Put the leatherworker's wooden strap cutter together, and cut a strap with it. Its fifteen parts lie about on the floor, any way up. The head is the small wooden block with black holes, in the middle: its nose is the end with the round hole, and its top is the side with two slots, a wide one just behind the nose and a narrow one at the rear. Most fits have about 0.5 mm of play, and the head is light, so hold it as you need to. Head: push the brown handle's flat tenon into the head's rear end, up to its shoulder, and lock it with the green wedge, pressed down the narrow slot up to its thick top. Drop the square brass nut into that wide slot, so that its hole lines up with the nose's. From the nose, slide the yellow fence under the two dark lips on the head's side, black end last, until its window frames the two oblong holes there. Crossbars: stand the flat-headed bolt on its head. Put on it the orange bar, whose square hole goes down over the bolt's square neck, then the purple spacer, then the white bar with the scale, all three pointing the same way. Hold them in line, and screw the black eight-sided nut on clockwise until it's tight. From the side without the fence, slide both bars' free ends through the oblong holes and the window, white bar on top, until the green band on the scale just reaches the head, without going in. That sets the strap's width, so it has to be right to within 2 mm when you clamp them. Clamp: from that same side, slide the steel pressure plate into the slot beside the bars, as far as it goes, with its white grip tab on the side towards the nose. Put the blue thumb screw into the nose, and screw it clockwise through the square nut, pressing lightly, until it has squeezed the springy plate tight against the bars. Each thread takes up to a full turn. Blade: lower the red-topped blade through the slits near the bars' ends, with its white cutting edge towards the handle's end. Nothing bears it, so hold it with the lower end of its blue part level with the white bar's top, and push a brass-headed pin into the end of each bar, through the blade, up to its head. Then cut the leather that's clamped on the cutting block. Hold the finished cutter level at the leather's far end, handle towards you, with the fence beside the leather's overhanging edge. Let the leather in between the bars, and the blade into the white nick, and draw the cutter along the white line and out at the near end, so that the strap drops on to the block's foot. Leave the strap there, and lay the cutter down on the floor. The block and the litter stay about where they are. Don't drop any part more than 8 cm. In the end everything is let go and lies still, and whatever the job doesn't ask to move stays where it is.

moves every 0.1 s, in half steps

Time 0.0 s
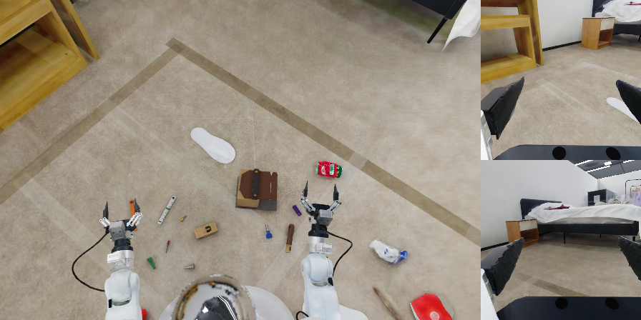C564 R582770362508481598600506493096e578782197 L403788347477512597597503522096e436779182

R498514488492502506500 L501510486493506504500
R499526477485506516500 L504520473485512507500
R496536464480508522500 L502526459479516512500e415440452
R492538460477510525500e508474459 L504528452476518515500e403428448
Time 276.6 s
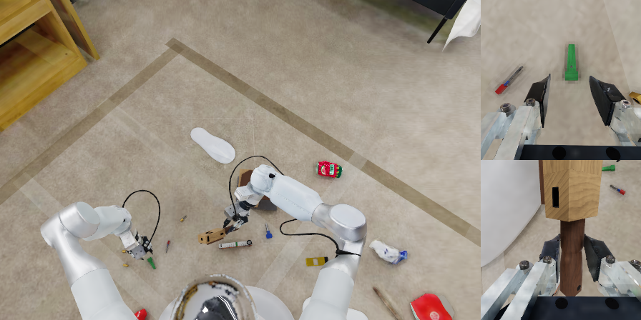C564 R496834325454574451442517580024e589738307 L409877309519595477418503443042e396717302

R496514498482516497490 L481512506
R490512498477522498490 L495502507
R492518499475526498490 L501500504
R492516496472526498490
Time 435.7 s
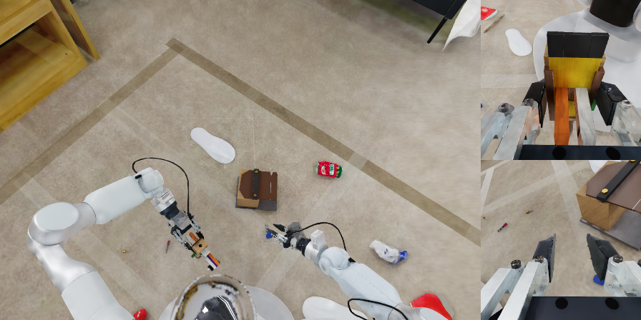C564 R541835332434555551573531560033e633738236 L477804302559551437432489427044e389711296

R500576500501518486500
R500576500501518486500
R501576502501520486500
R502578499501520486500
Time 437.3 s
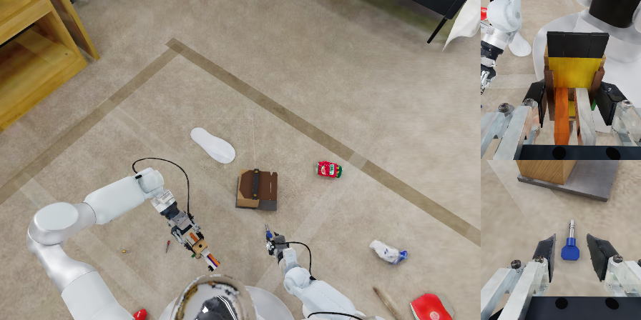C564 R546873335475565571595505530033e615767231 L477804302559551437432489428044e389710296

R498516501
R497516500500502497500
R500516503502504496500
R497512503
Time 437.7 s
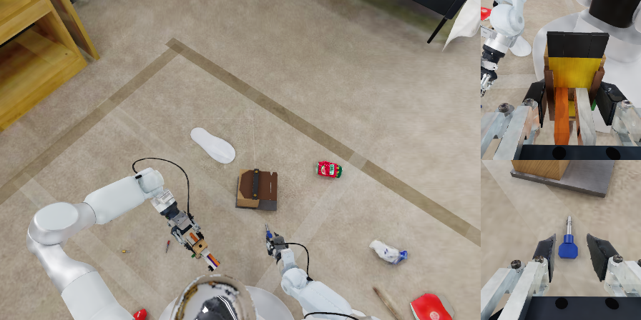C564 R546876335478565572596503527033e612770231 L477804302559551437432489428044e389710296

R496506501
hold
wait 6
R498524510502504499500
R494548521504508502500
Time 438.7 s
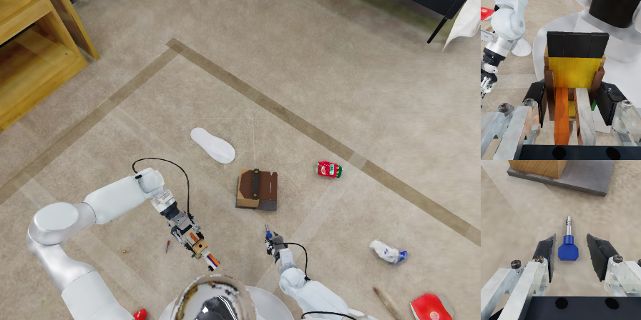C564 R546879337479564574597502525033e610772231 L477804302559551437432489428044e389710296

R491554521504508502500
R495550515
R496536511
R499524508
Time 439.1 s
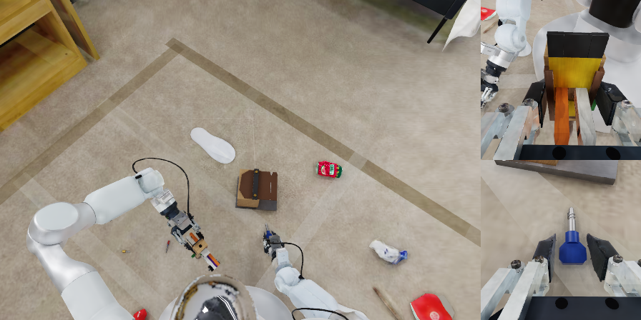C564 R545888340481563575597502523033e603778233 L477804302559551437432489428044e389710296

R498510504500500500467
R498504501500500500467
R500504497498500501474
R500504497498500501474
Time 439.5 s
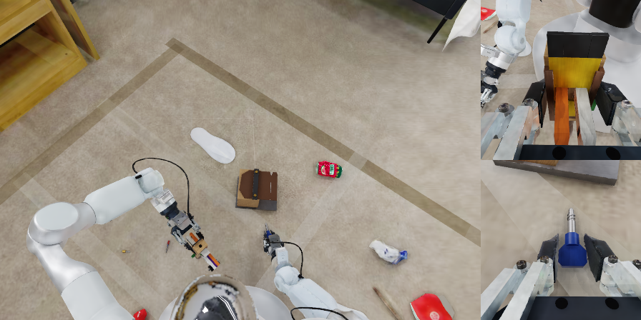C564 R544888341481563575597502523027e602778234 L477804302559551437432489428044e389710296

R502504496499500498474
R502486496
R502470496
R500462500
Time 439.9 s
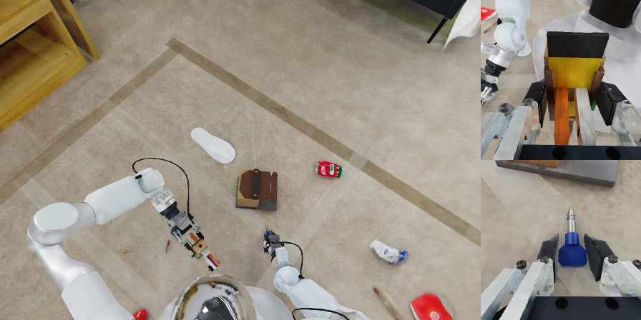C564 R544885340482564575597501523027e604777233 L477804302559551437432489428044e389710296

R501474504
R501480502
R503480500
R501478502
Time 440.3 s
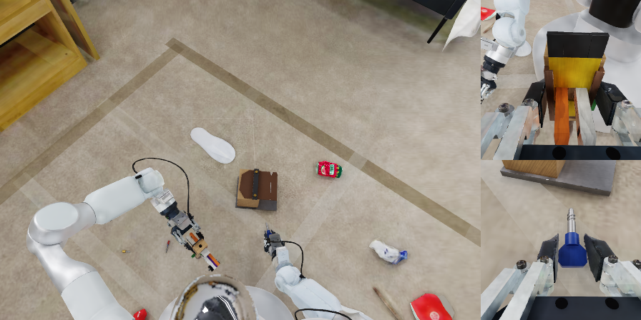C564 R544881340481564575597501523027e606775233 L477804302559551437432489428044e389710296

R500480503
R501480502
R501480502
R503482503
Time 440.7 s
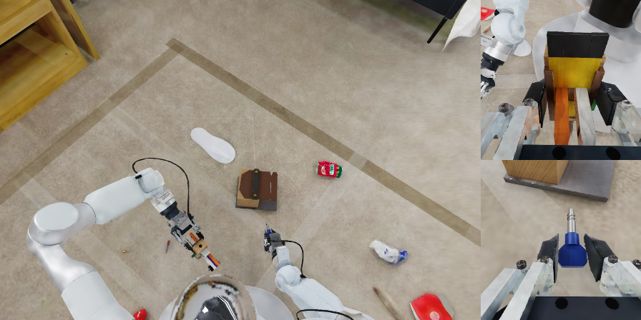C564 R544879340481564575597501523027e607774232 L477804302559551437432489428044e389710296

R503488503
R503494503
R503496500
hold
hold
R501498502
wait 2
R500472521509496498490
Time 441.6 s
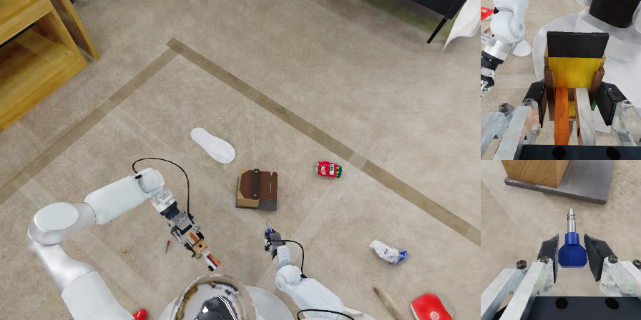C564 R544876341481563575597501523027e608773232 L477804302559551437432489428044e389710296

R500446540518492493490
R499420561525488486490
R494408568531486484490
R493402572531484484490
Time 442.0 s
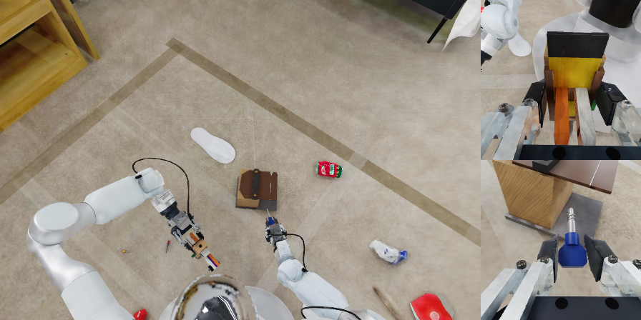C564 R544861353480550584594486531027e611771235 L477804302559551437432489428044e389710296

R492406567531484484490
R493400563531486484490
R490400556531486484490
R485396550532484486490e509490511
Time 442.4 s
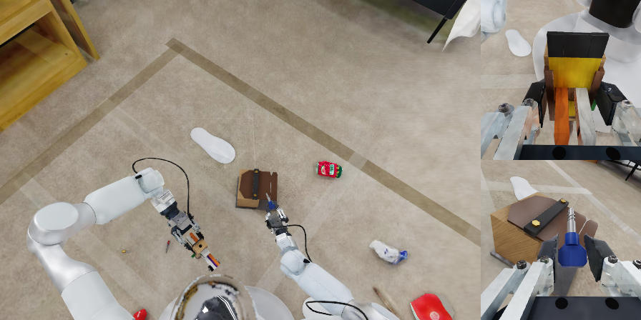C564 R543840365475533591588468535027e614768240 L477804302559551437432489428044e389710296

R482396544532484486490e509490508
R484396540531486484490
R483394538531486484490
R479392534532486486490
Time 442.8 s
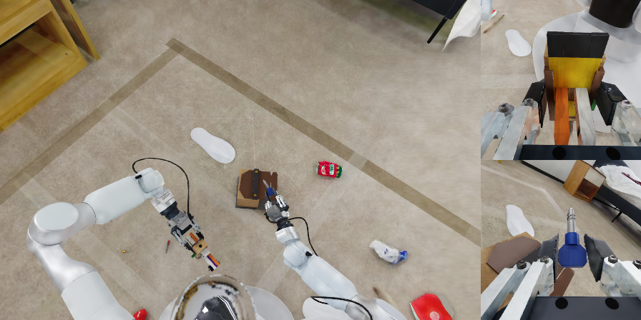C564 R539819373468515594579450535027e616765242 L477804302559551437432489428044e389710296

R476396528532484486490
R472400516532484486490
R474400509532486486490
R470400505531486484490
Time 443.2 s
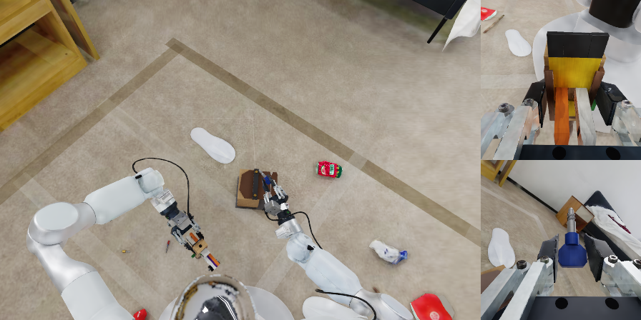C564 R534798376459497591569434529027e618762246 L477804302559551437432489428044e389710296

R470400502531484484490e508488506
R469400497532484486490e508490504
R472406495531486487490
R470410486532486486490
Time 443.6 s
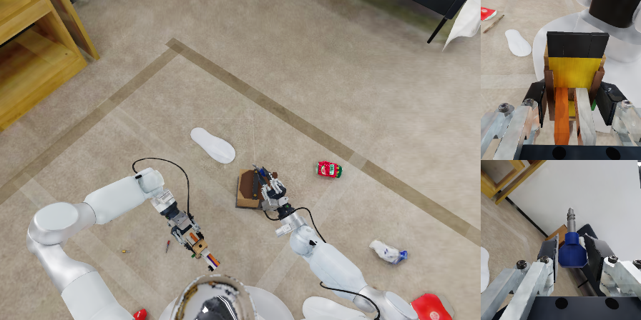C564 R527779375448482584558421519027e620759247 L477804302559551437432489428044e389710296

R468410480532484486490
R468418475531484484490
R468418472531484484490
R467422468531484484490
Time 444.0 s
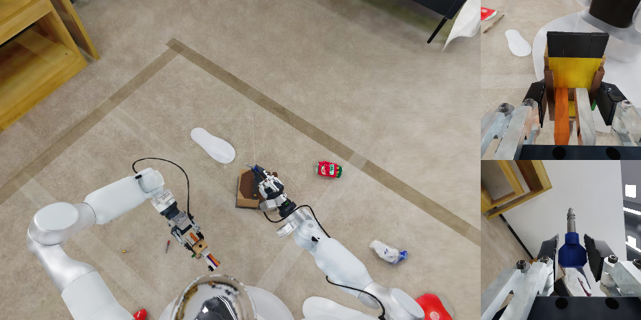C564 R520762370436471571546412506027e623755249 L477804302559551437432489428044e389710296

R467424465531484484490
R469432461531484484490e507488502
R469436458531484484490e507490502
R471444454530486485490
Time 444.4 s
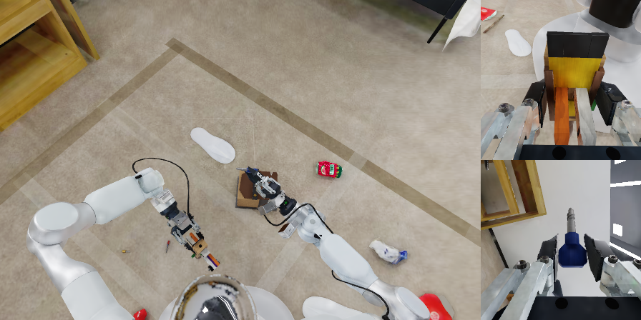C564 R513749361425465556535407490027e625752250 L477804302559551437432489428044e389710296

R470448449531486484490
R470452447530484483490
R472456448530484483490
R475462445530484483490
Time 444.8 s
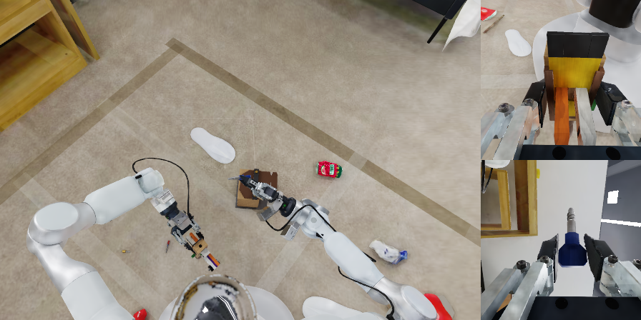C564 R507740350415465540526407473027e627748251 L477804302559551437432489428044e389710296

R476470444530484483490
R481476443529484481490
R481480443529484481490
R482486442530484480490
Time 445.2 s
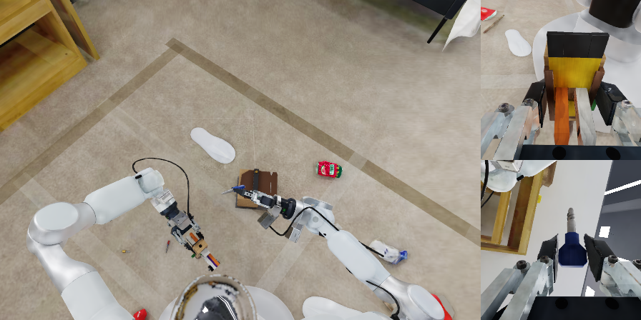C564 R502736338407471522517412456027e629743252 L477804302559551437432489428044e389710296

R485490445529484481490
R493492467517492489490
R495498473515492490490
R496506467517490486490
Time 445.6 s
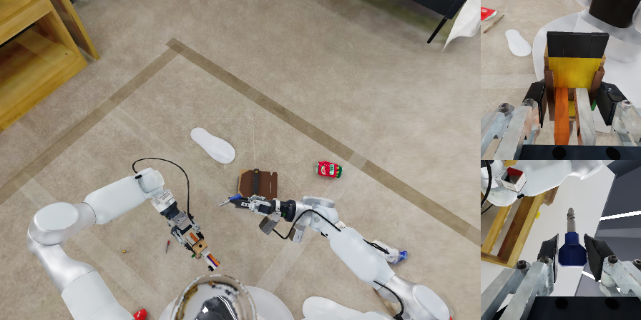C564 R500736329403478511512417445027e630740252 L477804302559551437432489428044e389710296

R497502469515492487490
R497500481509496492490
R498502486508496494490
R499504483509494492490
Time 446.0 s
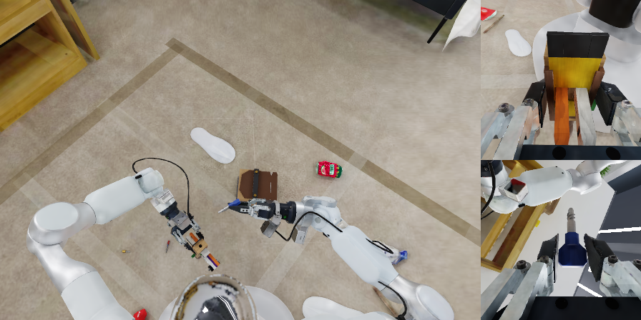C564 R500736325402483507510421440027e631738252 L477804302559551437432489428044e389710296

R499502483509494492490
R498502486509496492490
R498504486508496494490
R500504484509496495490
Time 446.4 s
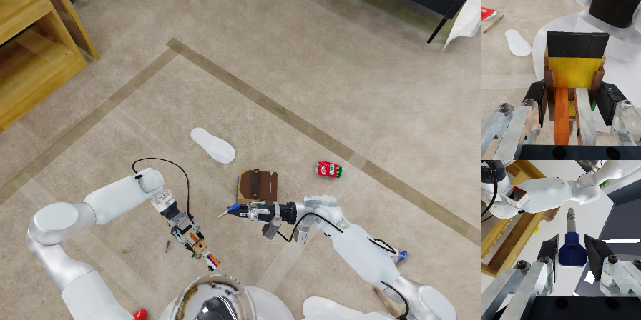C564 R499737322401488502508424435027e632736252 L477804302559551437432489428044e389710296

R500504487506496495490
R500500494
Re503488503
hold
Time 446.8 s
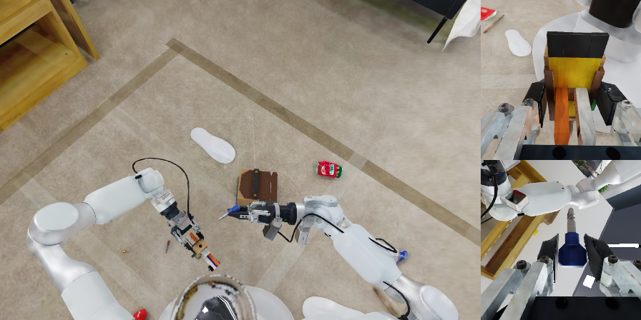C564 R499737321401490500507426434027e632735252 L477804302559551437432489428044e389710296

hold
hold
R502510480512494490490
R502520462523488481490
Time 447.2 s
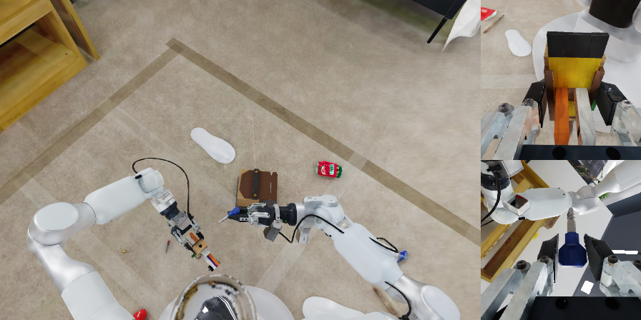C564 R500739318400495497506429430027e633733252 L477804302559551437432489428044e389710296

R506522458527486477490
R512526461527488477490
R516528466526488475490
R517530467526488475490
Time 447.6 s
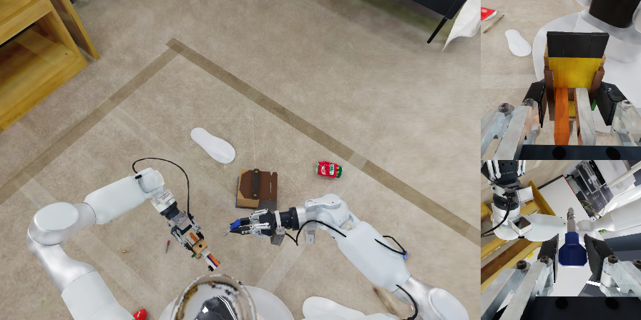C564 R501745310401512489502442419027e634728251 L477804302559551437432489428044e389710296

R521530472526488475490
R523534475526490475490
R530534483525490474490
R534534484525490474490
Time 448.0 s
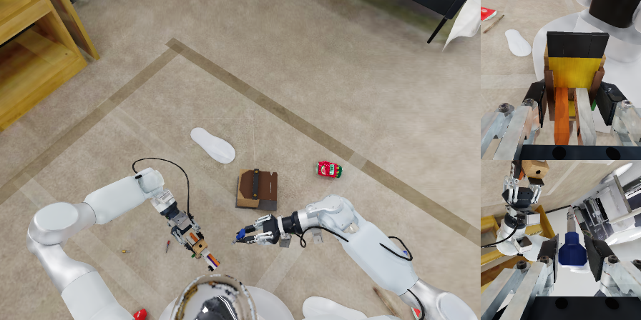C564 R507753305407535485500460408027e636723248 L477804302559551437432489428044e389710296

R536534493526492472490
R538536492526492472490
R541532496525494474490
R545530501525494474490
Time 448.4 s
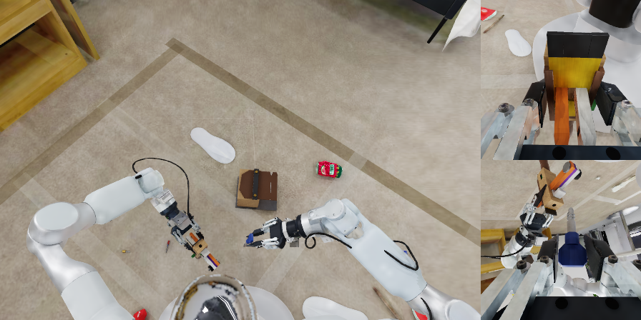C564 R515761304417555489498478402027e637717245 L477804302559551437432489428044e389710296

R549530508525494471490
R550528513525496471490
R529514507515498484490
R524516503511498488490
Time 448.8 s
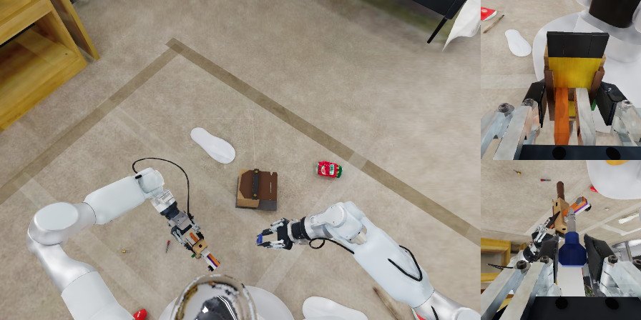C564 R523767305428569496499492400027e638713242 L477804302559551437432489428044e389710296

R526524506511498485490
R524524506511498485490
R514516501506498492490
R504516499
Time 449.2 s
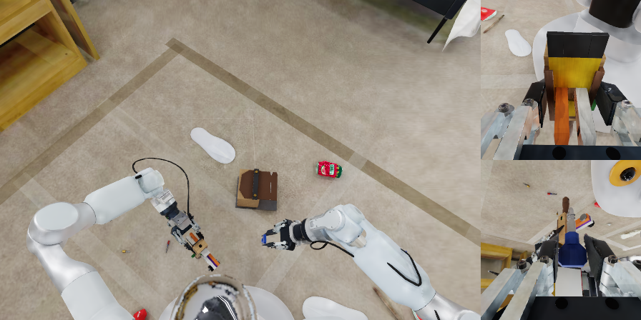C564 R527770306433574499500499400027e638712240 L477804302559551437432489428044e389710296

R501520502
R500520500
R498516501502500499490
R500516503
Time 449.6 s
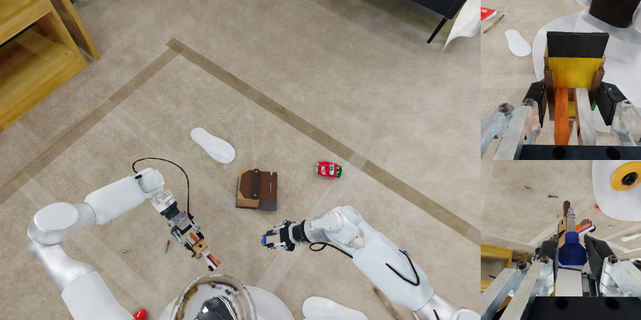C564 R527774306434575500500499400027e638712240 L477804302559551437432489428044e389710296

R497516500
R497518500
R500510500
R500504500
